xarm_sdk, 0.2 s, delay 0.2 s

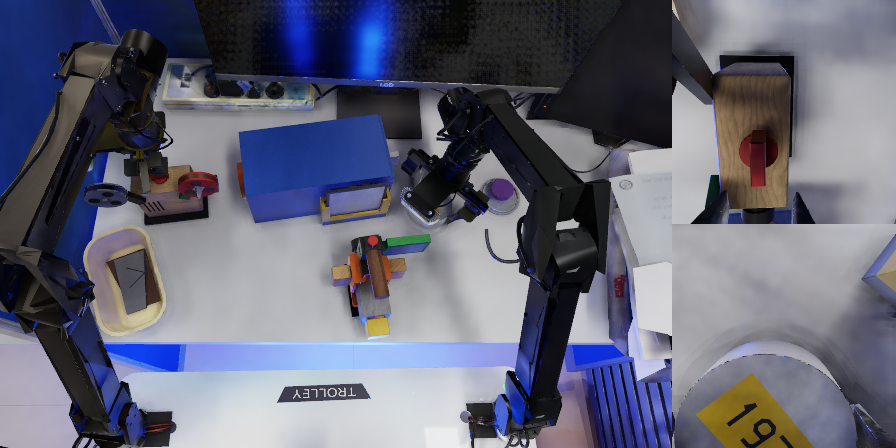R 374 -211 25, -19 19 -96, 70 71 0, 87. L 396 263 156, 7 14 -99, 99 12 8, 32. Camera 7 -2 856, 37 -3 -93, -2 -100 3
right.set_servo_cartesian([373.8, -211.2, 25.3, -179.8, -15.4, 135.2])
right.set_gripper_position(842)
left.set_servo_cartesian([396.3, 263.4, 156.3, 175.2, -7.3, 97.8])
left.set_gripper_position(308)

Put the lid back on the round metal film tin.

right.set_servo_cartesian([374.9, -209.4, 18.3, -180.4, -14.9, 135.3])
right.set_gripper_position(447)
left.set_servo_cartesian([396.3, 263.4, 156.5, 175.2, -7.2, 97.7])
left.set_gripper_position(302)
